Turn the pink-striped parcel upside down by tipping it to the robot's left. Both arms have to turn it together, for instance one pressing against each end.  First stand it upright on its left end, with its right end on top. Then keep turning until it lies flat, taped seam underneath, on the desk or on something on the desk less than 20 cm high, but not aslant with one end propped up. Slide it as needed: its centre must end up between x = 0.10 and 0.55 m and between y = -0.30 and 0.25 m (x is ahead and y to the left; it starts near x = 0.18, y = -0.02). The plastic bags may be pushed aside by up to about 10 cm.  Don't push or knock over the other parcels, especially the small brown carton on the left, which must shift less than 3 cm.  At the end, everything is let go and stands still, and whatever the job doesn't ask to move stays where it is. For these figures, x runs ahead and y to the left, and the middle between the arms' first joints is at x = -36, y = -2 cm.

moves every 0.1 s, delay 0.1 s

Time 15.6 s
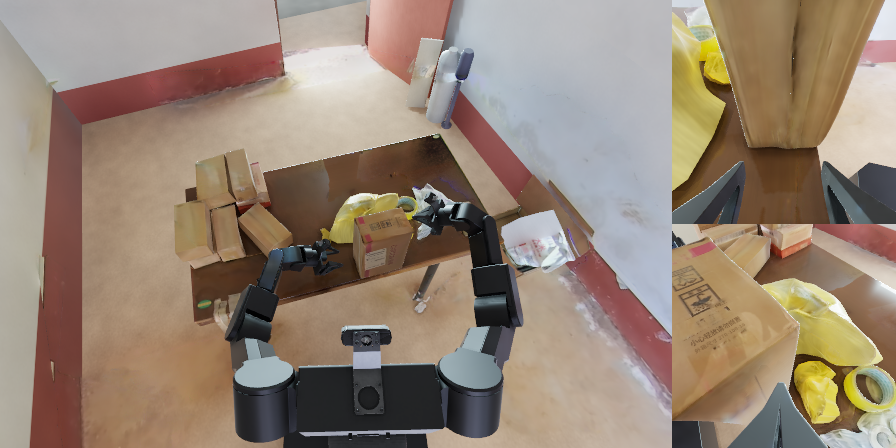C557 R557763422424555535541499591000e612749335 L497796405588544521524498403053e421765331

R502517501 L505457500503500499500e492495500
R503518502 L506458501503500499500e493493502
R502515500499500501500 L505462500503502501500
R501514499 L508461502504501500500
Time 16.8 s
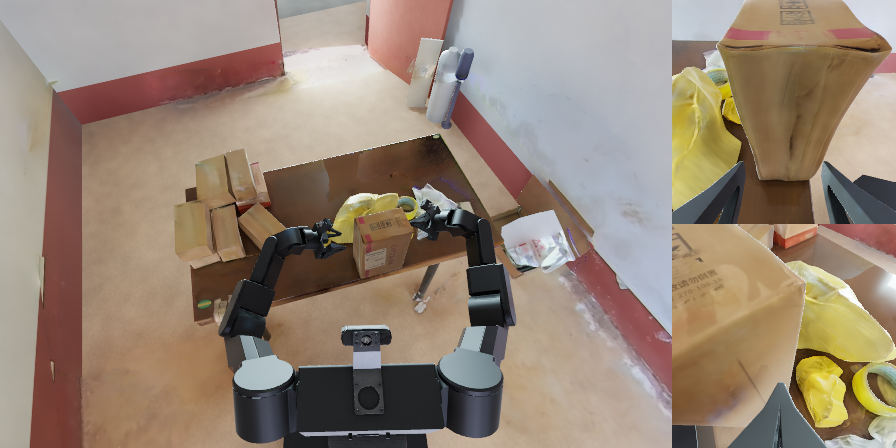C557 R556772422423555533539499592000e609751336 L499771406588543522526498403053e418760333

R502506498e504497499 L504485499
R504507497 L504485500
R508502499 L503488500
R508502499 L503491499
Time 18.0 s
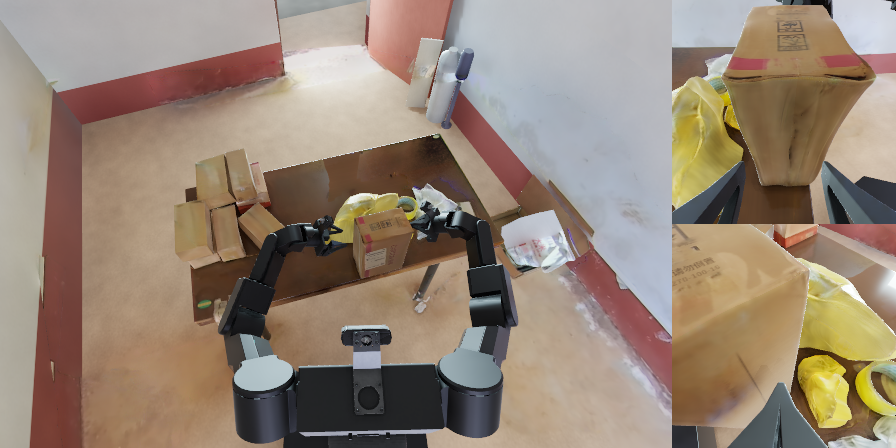C557 R556773422423554533539500592000e610750336 L500767406588542522525499403053e418759334

hold
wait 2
R495500497500498500500 L510500500500498500500
R489500494 L520500500
R485500493500497500500 L528500497501499500500
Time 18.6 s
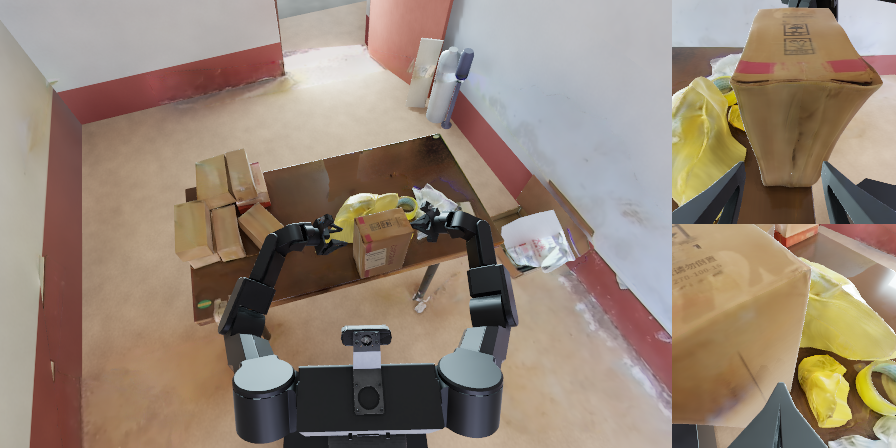C557 R556773421423554533539500592000e610751336 L501766407587543525528500404053e419759334

R480499491501495501500 L534500496500499499500
R483497495501497501500 L529501495
R484497496 L522504496
R485498496 L514505498
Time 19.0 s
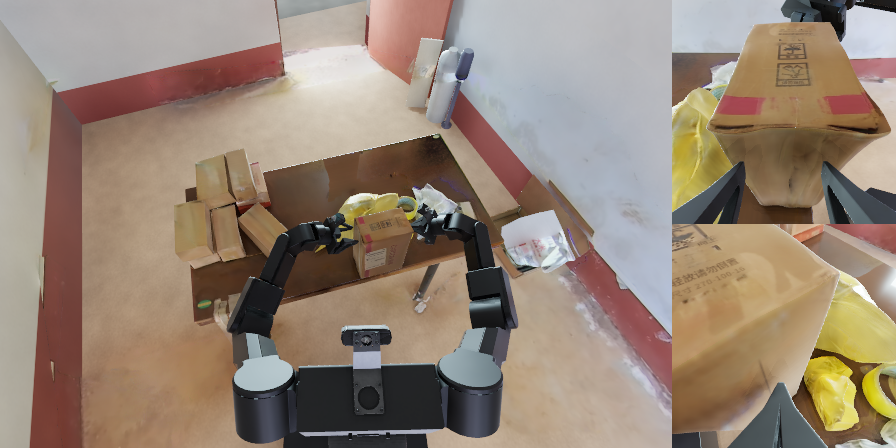C557 R554774419423555532538500593000e610752334 L510764408587542527529501404053e424761336

R485498497500497501500 L511504499
R481493496 L500504497
R475487495 L490504495
R463480490502498502500 L478506492
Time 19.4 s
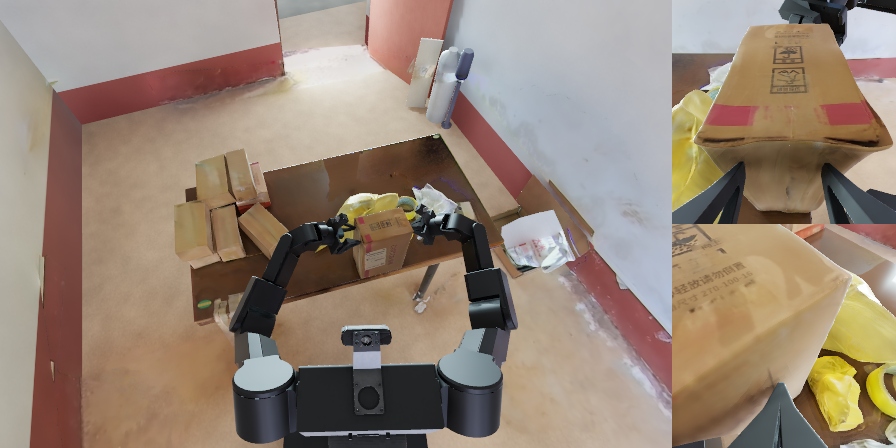C557 R552774419424557532539501592000e610753334 L511765407587542527529501404053e424761336

R453475487503497502500 L469507489499501499500
R460480488503495502500 L476506492
R458483488503495502500 L476508495499500500500
R458485488501499502500 L476508492500502499500
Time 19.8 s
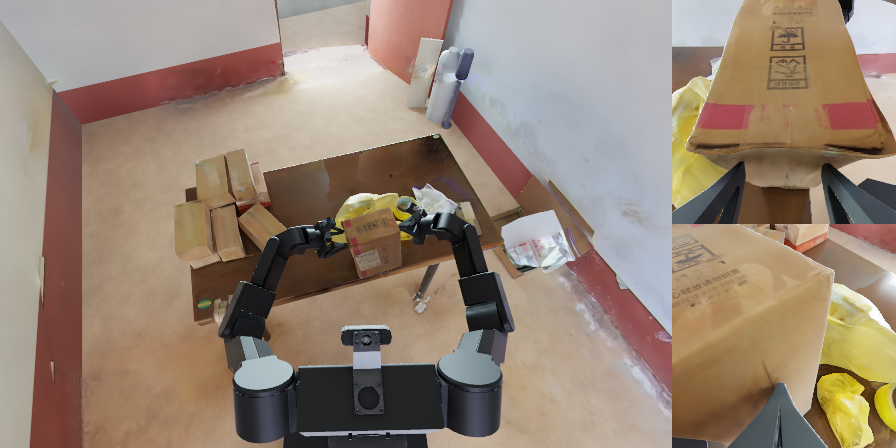C557 R543767416424556533540500592000e608756333 L501766404587543525528501404053e417761332

R456484485502497502500 L475509492
R449484482502496503500 L469514496498500500500
R449487484501498503500 L470515495498502499500
R450489483502497502500 L472515497498501498500
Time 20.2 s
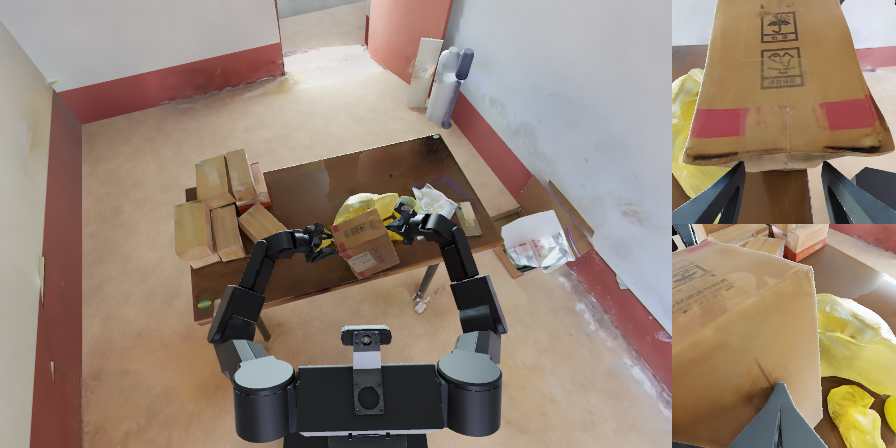C557 R533763414426556536544501590000e604759333 L491768401587543523524503403053e411760328

R446491482502496502500 L472519498497500499500
R445494482501497502500 L472521498498501499500
R448497482500497502500 L474521499498501500500
R447501482500497502500 L474524499
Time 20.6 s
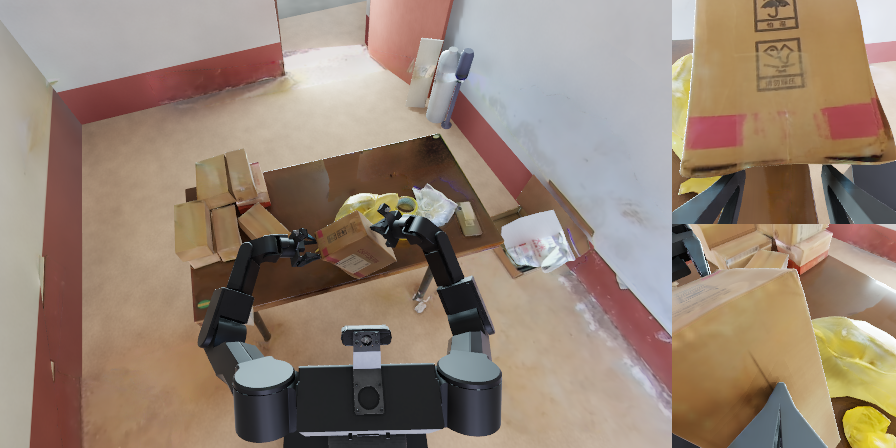C557 R520759410426555539547499589000e596763334 L479773399588542520521502402053e406758325

R447505483 L474528498498501500500
R450506483498497501500 L477527498497501499500
R452510484498497501500 L479528499497499498500
R454513485 L480530498
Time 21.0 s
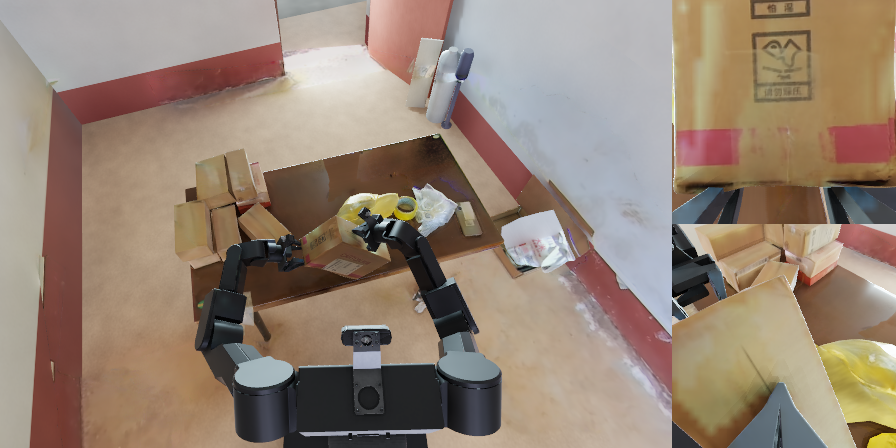C557 R505759407426554541547498588000e587767335 L468783398588545517518503402053e404757323

R459514487498498500500 L485526498498499496500e497497499
R460516487497498500500 L488527499498499496500e493490503
R459519486497497500500 L485532494
R462518488497497500500 L486524498
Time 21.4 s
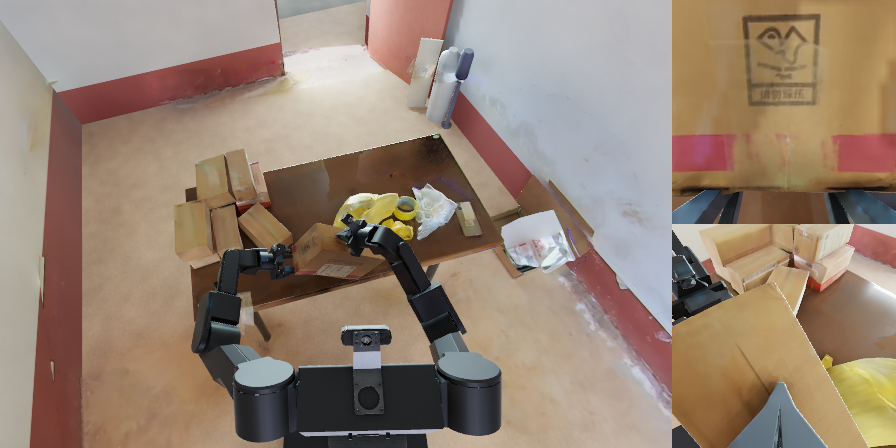C557 R493761404426553541547498588000e578770335 L460794397589543517519501402053e402757322

R464521489497498500500 L488526499
R464522490 L489528500e497485513
R469520489497498500500 L491522500e498486513
R470522488497497500500 L492524498
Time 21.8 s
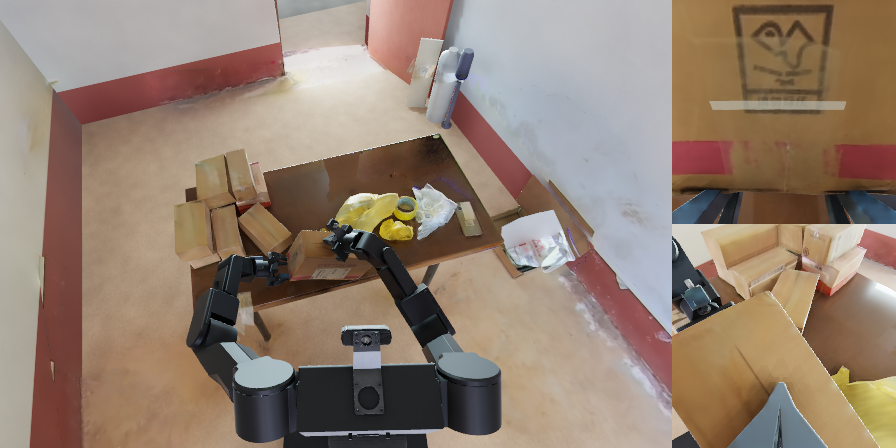C557 R482766402426553541547498588000e570772334 L455806395589542517519500402053e401753324

R471522491 L491524503
R471523491497498499500 L493526503
R473523490496498499500e488500502 L498527502
R478517492e492498503 L502523502
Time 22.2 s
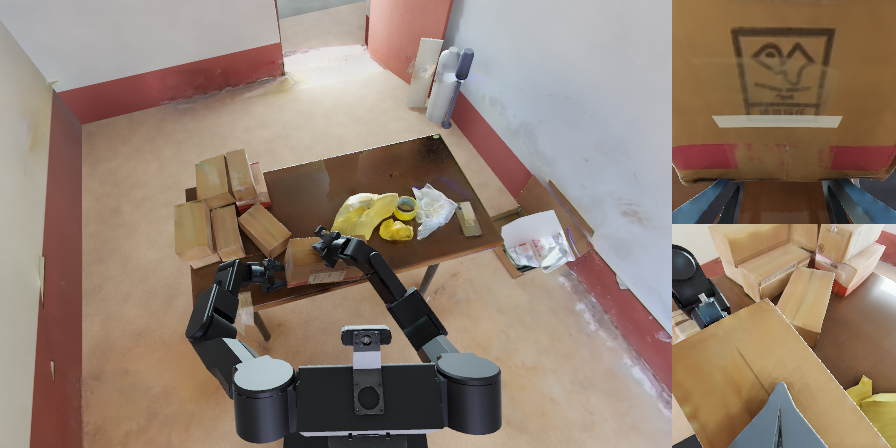C557 R473772400425553540546499589000e565774334 L450815394589543517518501402053e402750328

R482513494 L503519503
R485504497 L497509503
R484497497 L492503502
R490488497 L488500502
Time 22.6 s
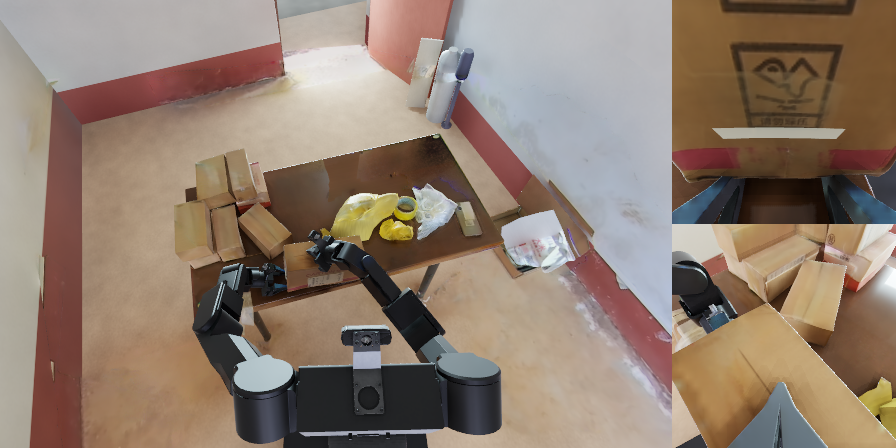C557 R469776399426555538546500589000e563773334 L449821393589542516518500402053e406751332

R494482499e502492510 L487500501
R498480501e506491511 L490501500
R499479502504499500500 L489501500
R502480504503500501500 L487501501
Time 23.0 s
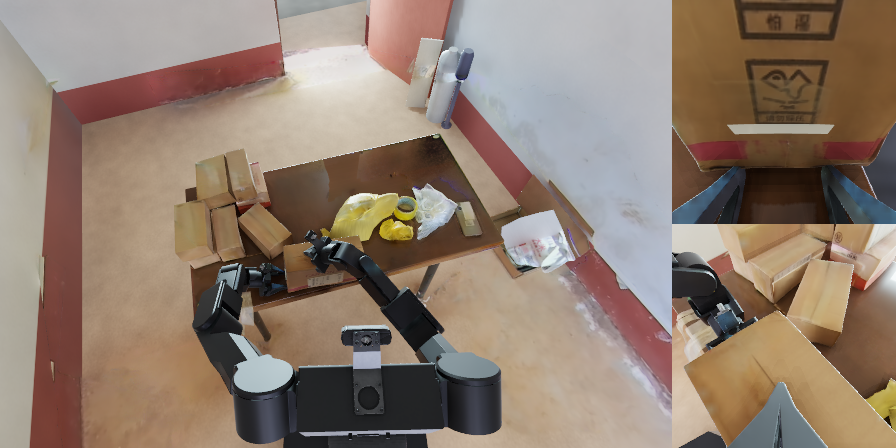C557 R467775397426556537546502589000e563773335 L447821393590541516517500402053e406750333

R501482503 L488501501
R502481504e506490511 L489502500
R503480505e507489512 L488505497
R503481505504499499500 L486506497
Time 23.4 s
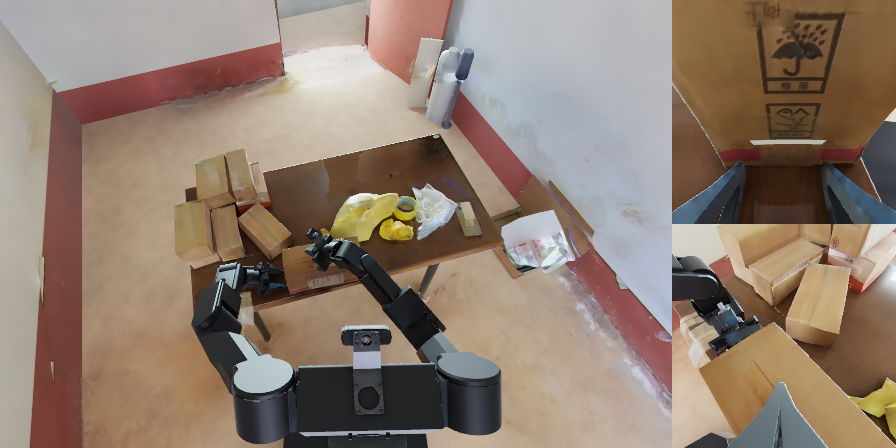C557 R469772397425555537546503589000e564772336 L445820394590540516517501401053e405749333

R498485502503499500500 L488505498
R496488501 L491504499
R497489501 L494503499
R497489502 L494503499
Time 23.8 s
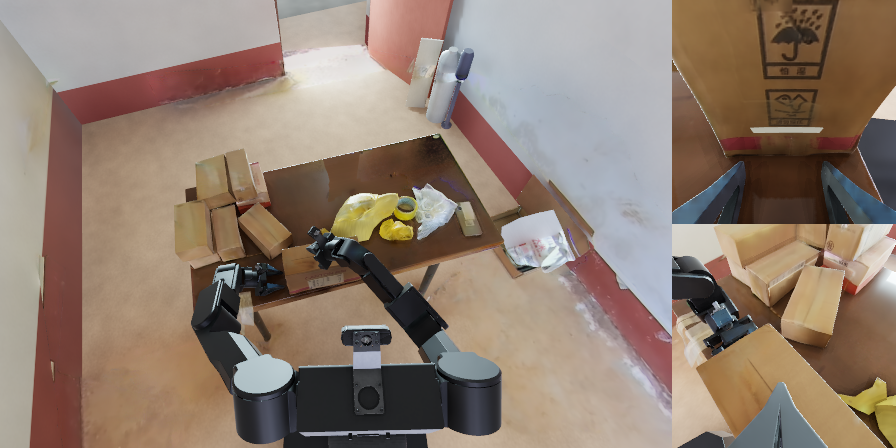C557 R470770398426555538546502589000e565770338 L443820393590541516517500402053e405748333

R496489502 L494503499
R497491501 L495503499
R497495500 L495503499
R498498499 L496502499
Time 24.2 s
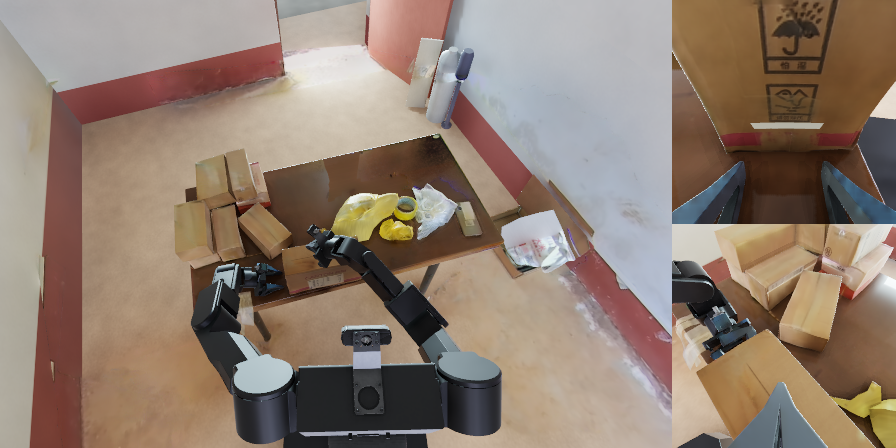C557 R469768398426555539546500589000e565770339 L443821393590541516518500402053e405748333

L498502499
hold
hold
hold
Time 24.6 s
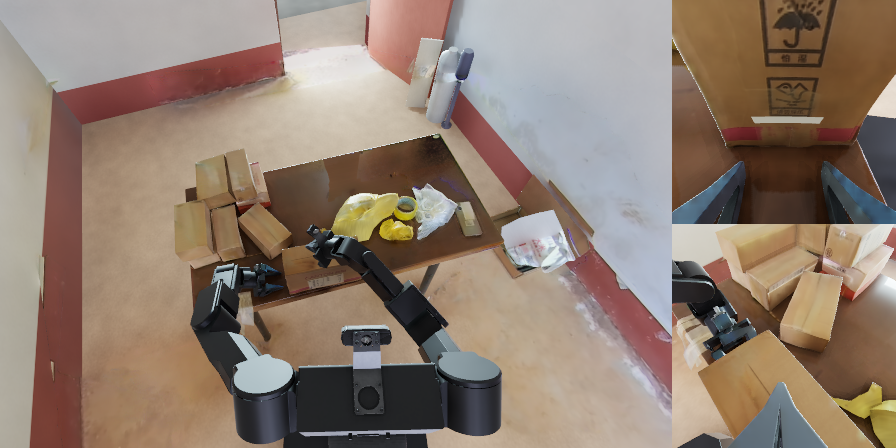C557 R469768398425555538546500589000e565769339 L442821393589542517518500402053e405748333

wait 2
R505493498500500500540 L496497499
R510485497500500500540 L491493498
R514473496501500501540 L487483496500501500516
R520468498501501501540 L486475494501501500516
R523465499502501502540 L493460494502501498525
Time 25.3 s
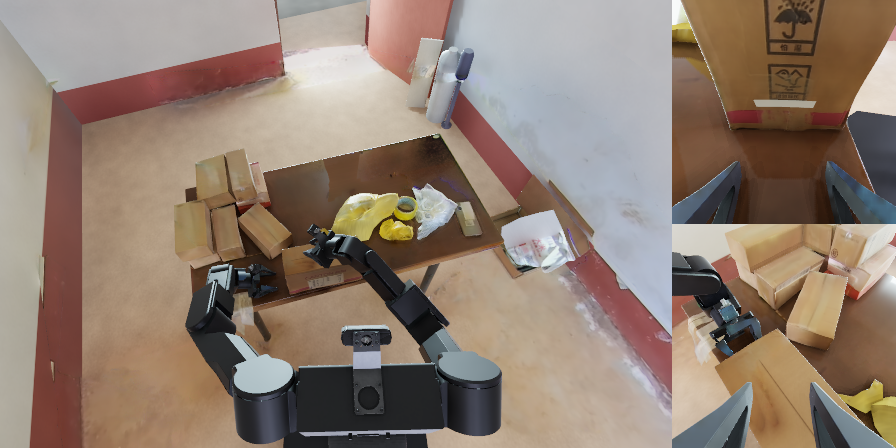C557 R471763395425556536544502590047e567769339 L436819392588544517520499402063e401746330

R523465497502501502540 L498452490502502497517
R520472498502502501529 L502454490503503498525
R515478500502502501515 L505460493503503498517
R511484500501501501505 L509468494503502497510
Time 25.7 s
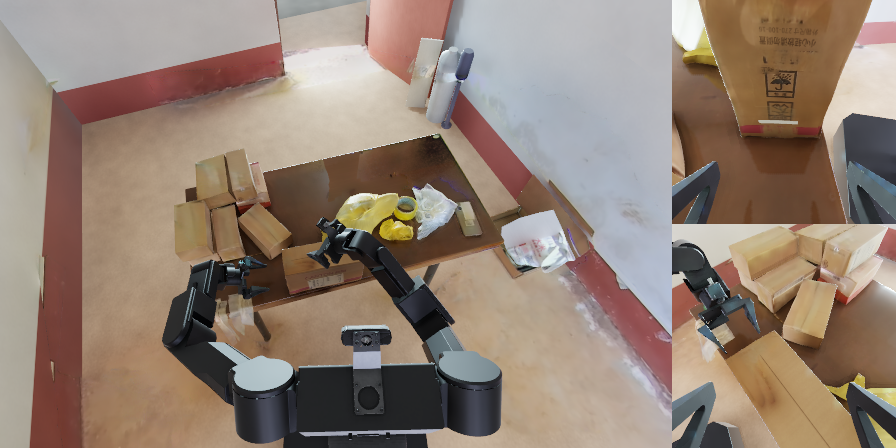C557 R478752394425555537544501590096e570767340 L432804389588545518520499402093e390742321

R510487501e510493504 L508475495502502498500
R509491502e511493504 L505484494e492491495
R508494502 L505484497502501498500e493489497
R504497499 L503490494
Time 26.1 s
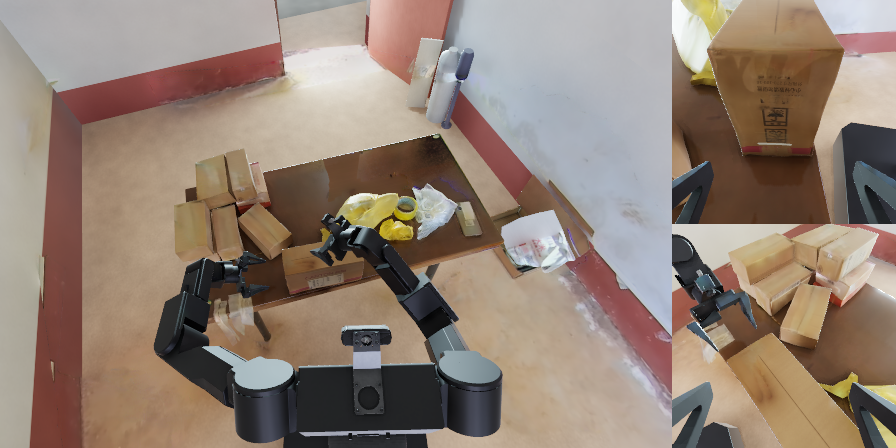C557 R481747394425554538545501589098e573765342 L433796387589542518520499402098e387740316

R503497498 L505485498
R504497499 L507486498501502498500
R505496500e509494504 L506486498
R505496501e510493504 L505486498e494488500
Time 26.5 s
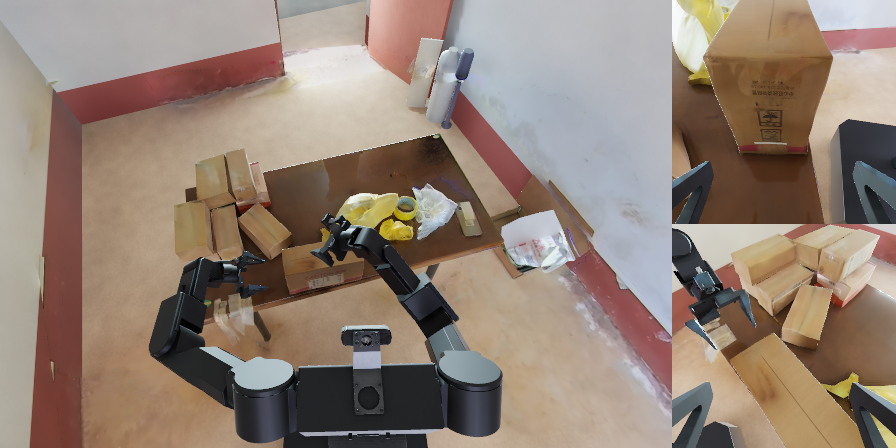C557 R481746393424554537545502589098e573765342 L433793386588544517520499402098e385738315

R506497501 L504486498e494486500
R503498500 L502493496500503502500
R502499500 L505493499
R502500500 L508494500
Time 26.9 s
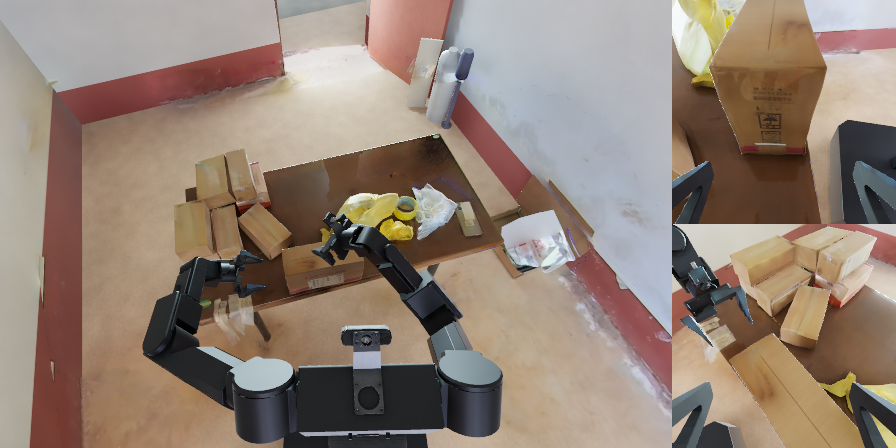C557 R482745393425554538545501589098e575763343 L432791386588544518520499402098e383735315

R502500501 L508495499
R502500500 L508495499
R502500501 L508494499
R502501501 L505496500
R502501501 L503498500
